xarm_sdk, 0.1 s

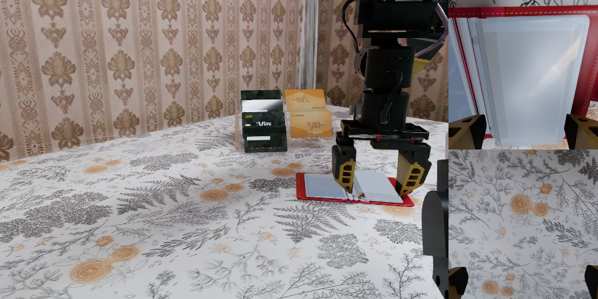R 267 -226 171, 18 7 -98, 34 -94 -1, 92. L 203 41 19, -1 2 -100, -80 -60 0, 64. Camera -8 536 228, 69 -65 -30, -69 -73 0
right.set_servo_cartesian([267.0, -226.2, 170.6, -179.4, -11.1, 19.8])
right.set_gripper_position(833)
left.set_servo_cartesian([202.7, 41.0, 19.3, -179.8, 1.0, -53.2])
left.set_gripper_position(578)

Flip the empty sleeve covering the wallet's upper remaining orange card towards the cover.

right.set_servo_cartesian([267.0, -226.2, 170.6, -179.4, -11.2, 19.8])
right.set_gripper_position(824)
left.set_servo_cartesian([202.9, 42.1, 17.1, -179.5, 1.3, -53.1])
left.set_gripper_position(534)
